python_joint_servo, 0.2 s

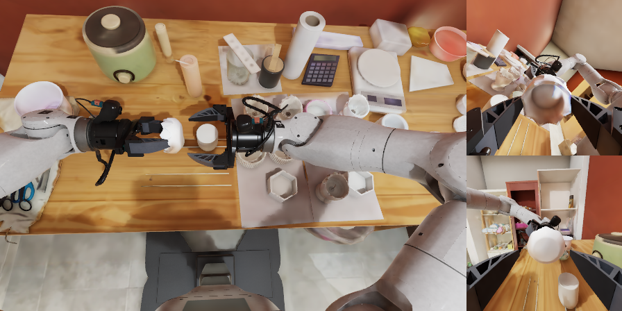R joints -161 51 126 -102 100 -41 38, 378 51 200, -1 100 0, 100 1 -3, 87. L joints 2 -22 24 -93 -103 10 -67, 382 106 202, 0 -100 -1, -77 -1 64, 79. Camera 146 1 721, 34 -7 -94, -3 -100 7
right.servo_j([-2.808, 0.884, 2.199, -1.776, 1.749, -0.724, 0.671])
right.gripper.move(0.087)
left.servo_j([0.042, -0.384, 0.414, -1.616, -1.804, 0.181, -1.173])
left.gripper.move(0.079)

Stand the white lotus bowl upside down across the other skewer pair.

right.gripper.move(0.088)
left.servo_j([0.046, -0.383, 0.412, -1.620, -1.804, 0.184, -1.169])
left.gripper.move(0.057)
